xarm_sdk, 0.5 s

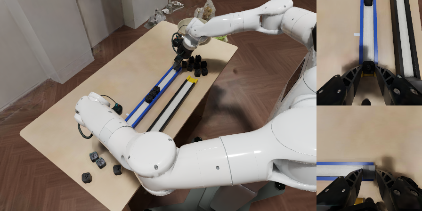R 571 -283 40, 37 3 -93, 7 -100 0, 33. L 525 238 44, 2 -30 -95, -100 -7 0, 31. Camera 117 498 799, 37 -50 -78, -80 -60 0
right.set_servo_cartesian([570.9, -283.4, 39.9, 179.9, -21.7, 4.3])
right.set_gripper_position(329)
left.set_servo_cartesian([525.0, 237.6, 44.2, 179.9, -17.7, -85.9])
left.set_gripper_position(307)

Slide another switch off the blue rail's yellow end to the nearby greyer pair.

right.set_servo_cartesian([570.8, -283.4, 39.8, 179.9, -21.7, 4.2])
right.set_gripper_position(187)
left.set_servo_cartesian([524.7, 252.2, 69.7, 180.1, -17.9, -85.8])
left.set_gripper_position(0)
